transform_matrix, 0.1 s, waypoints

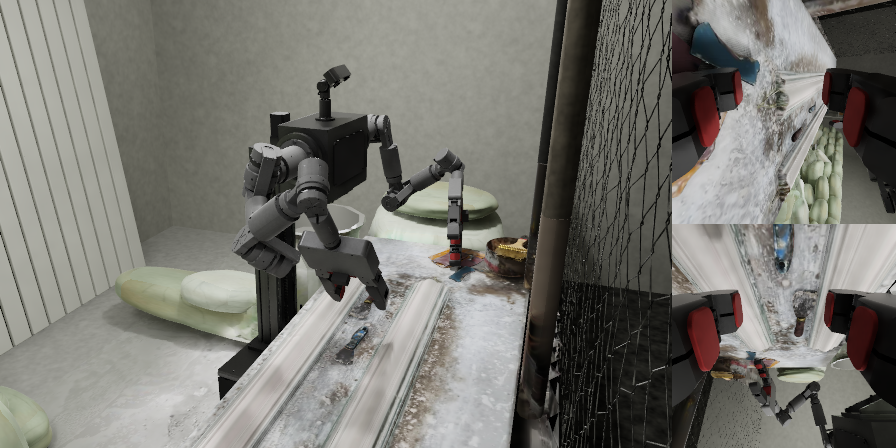R 414 -463 121, -2 62 -78, -100 -3 0, 106. L 529 69 83, 24 -89 -39, -6 -41 91, 106. Base. Head 8 52. Camera 979 -1777 853, -41 85 -34, 90 44 0
right matrix: 0.025 -0.999 -0.020 0.414 -0.783 -0.032 0.622 -0.463 -0.622 0.000 -0.783 0.121; gripper: 0.106
left matrix: 0.970 -0.055 0.238 0.529 0.195 -0.409 -0.891 0.069 0.146 0.911 -0.386 0.083; gripper: 0.106
base: 0.000 0.000 0.000
head: 0.138 0.906

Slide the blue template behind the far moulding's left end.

right matrix: 0.016 -1.000 -0.014 0.414 -0.779 -0.021 0.627 -0.462 -0.627 0.001 -0.779 0.121
left matrix: 0.969 -0.008 0.248 0.532 0.224 -0.397 -0.890 0.067 0.105 0.918 -0.383 0.082
head: 0.138 0.905
